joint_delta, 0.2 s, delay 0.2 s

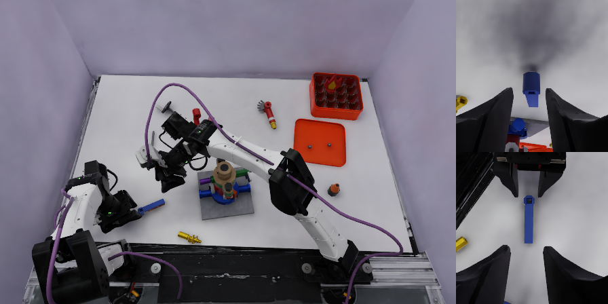R joints 55 135 123 -46 -48 -50, 218 208 136, -42 71 -57, 86 51 0, 34. L joints 16 65 32 -57 6 -103, 163 301 46, 3 -9 -100, 87 49 -2, 35. Camera -166 15 965, 51 0 -86, 0 -100 0

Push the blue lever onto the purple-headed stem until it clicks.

R500500500500500500501 L451532458589496447501
